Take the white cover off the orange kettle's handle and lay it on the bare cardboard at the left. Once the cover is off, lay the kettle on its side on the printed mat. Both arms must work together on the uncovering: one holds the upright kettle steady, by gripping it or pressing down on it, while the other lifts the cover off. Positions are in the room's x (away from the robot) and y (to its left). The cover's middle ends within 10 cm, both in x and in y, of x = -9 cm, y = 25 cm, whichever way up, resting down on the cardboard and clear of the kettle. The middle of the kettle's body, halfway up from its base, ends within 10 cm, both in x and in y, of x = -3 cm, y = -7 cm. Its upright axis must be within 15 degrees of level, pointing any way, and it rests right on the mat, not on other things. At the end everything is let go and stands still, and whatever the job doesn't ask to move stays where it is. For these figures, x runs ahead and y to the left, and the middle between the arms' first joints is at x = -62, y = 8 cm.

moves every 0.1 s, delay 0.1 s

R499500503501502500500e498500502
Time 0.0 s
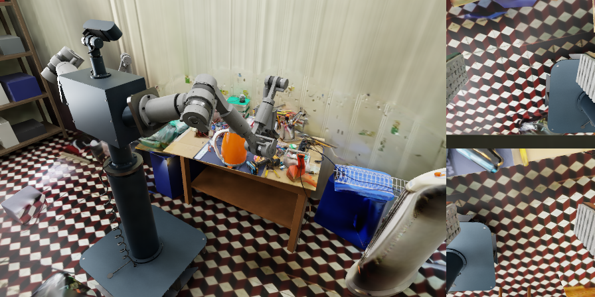C533 R550674520501600500583499445082e533644474 L365673621502600502582499443082e338652593

R495500511503507502500e493501507
R491498523506513505500e486500514
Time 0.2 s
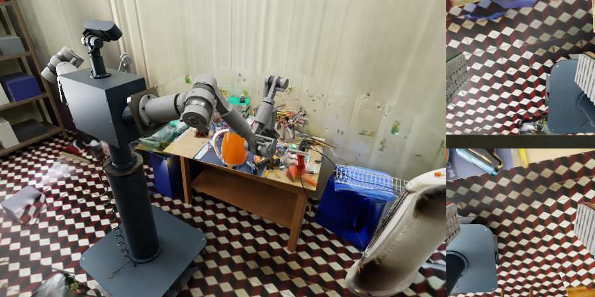C533 R550674523500600503580501440082e532644476 L365673621502600502582499443082e338652593

R488497534508519507500e480500521
R485495541510524509500e475499525
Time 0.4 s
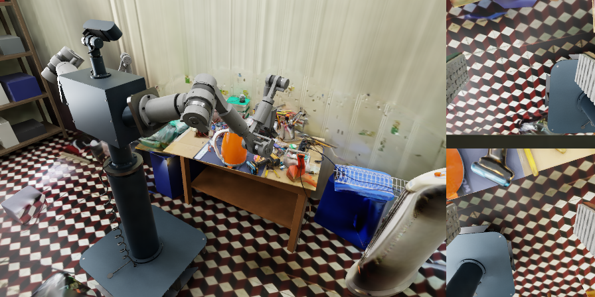C533 R549673530497599510570509429082e528644480 L364673621502600502582499443082e338652593

R481494545510527511500e470497528
R478494547509529514500e466495530
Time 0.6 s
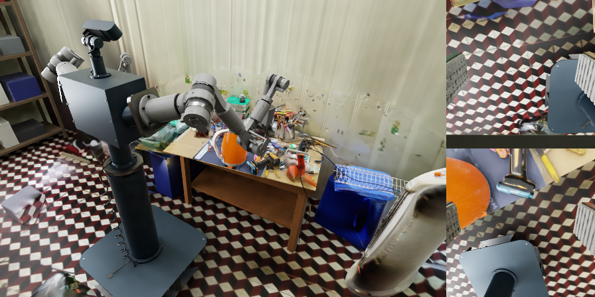C533 R546671540492598519551520417082e522643486 L364673621502600502582499443082e338652593

R474494546508529516500e464493530
R472495544506528518500e463491528
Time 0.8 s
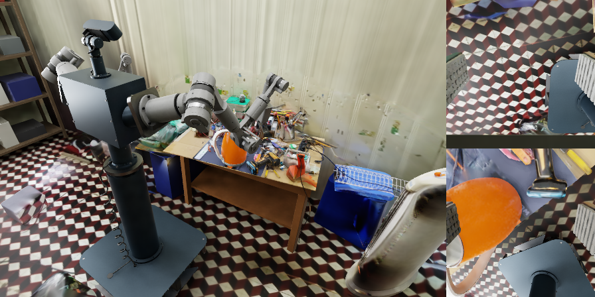C533 R541669551487595529526531409082e515641493 L364673621502600502582499443082e338652593

R470496541505526519500e464489526
R469497536503524518500e464489522
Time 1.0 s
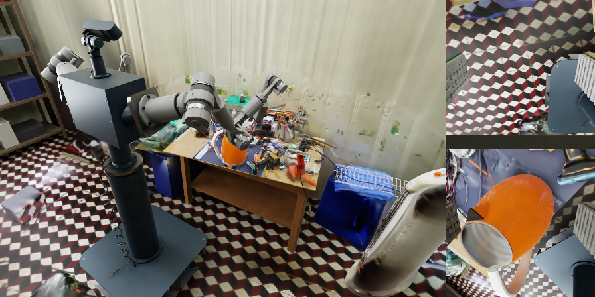C533 R536668560481591536501537407082e507639498 L364673621502600502582499443082e338652593

R470499530501520517500e468489519
R473500524500516515500e473490515
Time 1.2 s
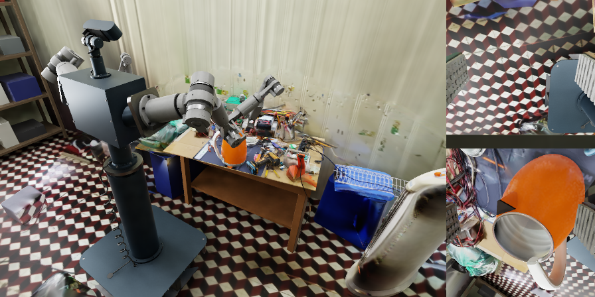C533 R531668567476588541481537409082e500637502 L364673621502600502582499443082e338652593

R478501517499511511500e480493510
R485501510499505506500e488496505
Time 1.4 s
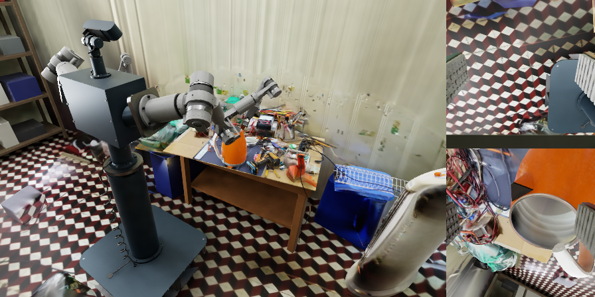C533 R527667571473586544469535412082e496635505 L364673621502600502582499443082e338652593

R492501503e495499501
R496502499
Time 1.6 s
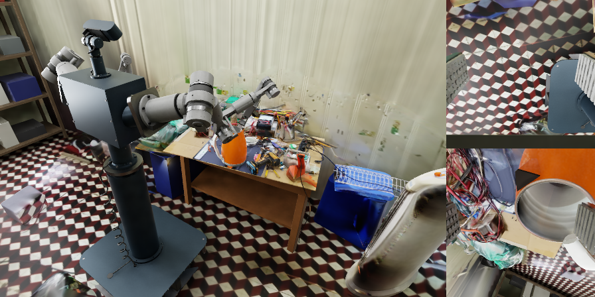C533 R525667572472585544467534412082e495634506 L364673621502600502582499443082e338652593

R497502499
R497502499
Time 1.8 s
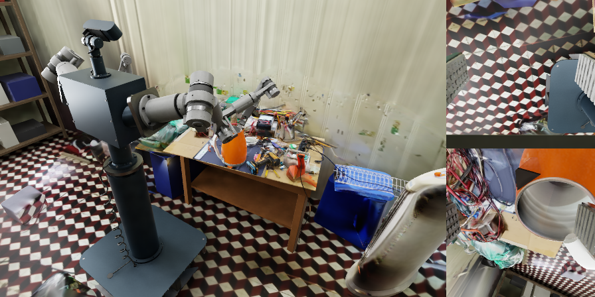C533 R525667572472585544467534412082e495635505 L364673621502600502582499443082e338652593

R497502499
R497502499
R498501499
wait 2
R497505503500500500460
R494509506500500500460
R493510506500499500462e505510491
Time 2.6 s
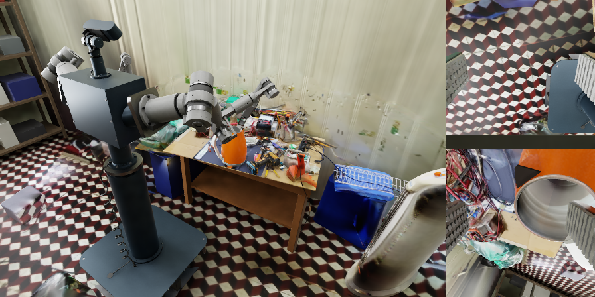C533 R524669573471585544467534412053e494636505 L364673621502600502582499443082e338652593

R494510505500499500481e509512489
R497510503
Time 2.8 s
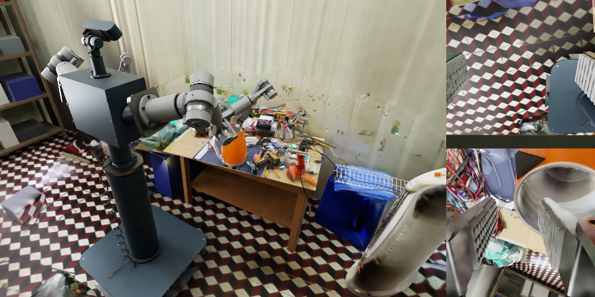C533 R522672575471585543468534412029e495637503 L364673621502600502582499443082e338652593

R496508503500499500505
R495507504
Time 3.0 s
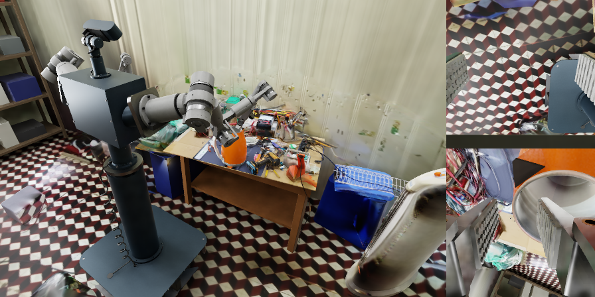C533 R522673575471585543468534412032e495638502 L364673621502600502582499443082e338652593

R496506503e509508491
R497505502e512509489
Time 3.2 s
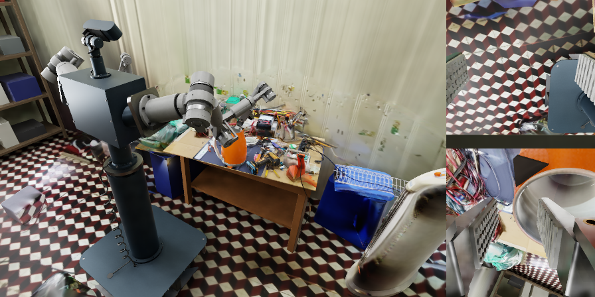C533 R519674577470585544469534412032e496640501 L364673621502600502582499443082e338652593

R500507500
R499506502
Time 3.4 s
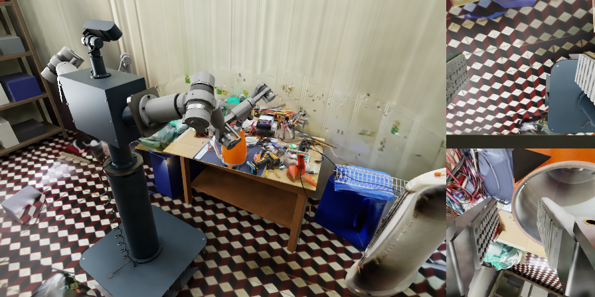C533 R520676577471585543469534411032e497641500 L364673621502600502582499443082e338652593

R498505502
R498504501e510506492
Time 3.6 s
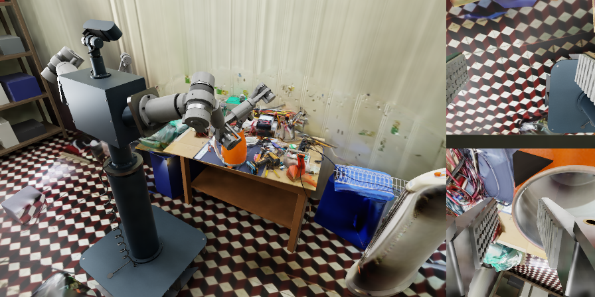C533 R520677577471585543468534412032e498642499 L364673621502600502582499443082e338652593

R499504502e514507490
R501506500
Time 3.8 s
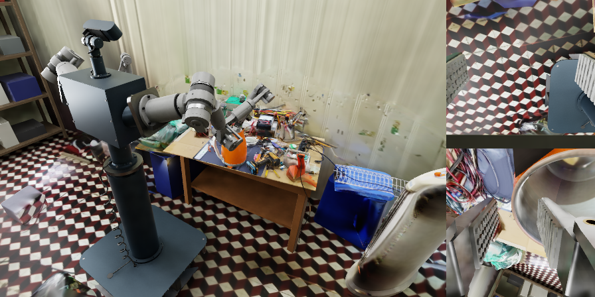C533 R519677578471585543468534412032e499643497 L364673621502600502582499443082e338652593

R499504500
R499503501
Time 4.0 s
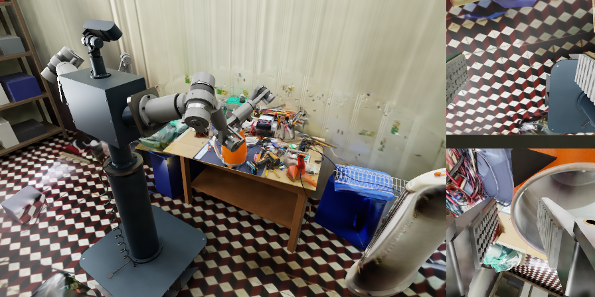C533 R519678578471585543469534411032e500643497 L364673621502600502582499443082e338652593

R499503501e510503494
R499502501e513504492
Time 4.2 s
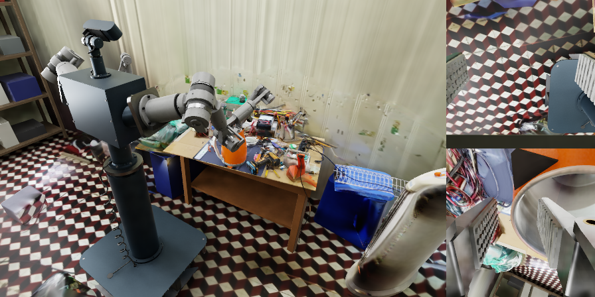C533 R518679579470585544469534411032e501644496 L364673621502600502582499443082e338652593

R502503499
R500503500
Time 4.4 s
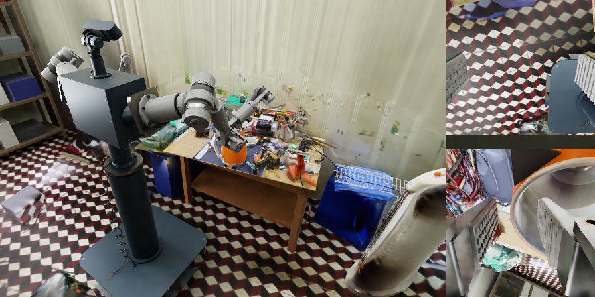C533 R519679579471585543469534411032e502644495 L364673621502600502582499443082e338652593

R499502501
R499502501e509502495
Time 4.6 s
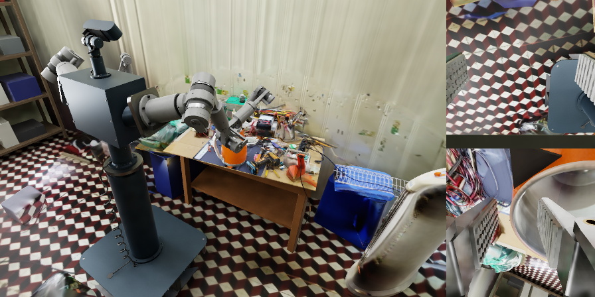C533 R519680579471585543469534411032e503645494 L364673621502600502582499443082e338652593

R499502501e511503493
R500503499
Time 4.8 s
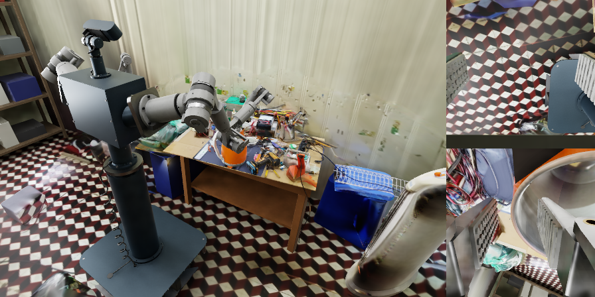C533 R518680579471585543469534412032e504645493 L364673621502600502582499443082e338652593

R500502500
R500502501
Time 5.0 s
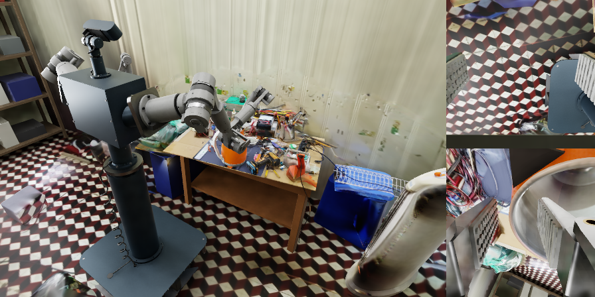C533 R518680580471585543469534411032e505645493 L364673621502600502582499443082e338652593

R499502501
R499502500e509501495
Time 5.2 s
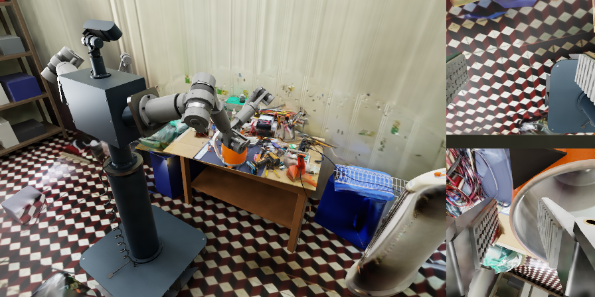C533 R518681580471585543468534412032e506646492 L364673621502600502582499443082e338652593

R500501500500500500468e510501495
R502501499499500500468
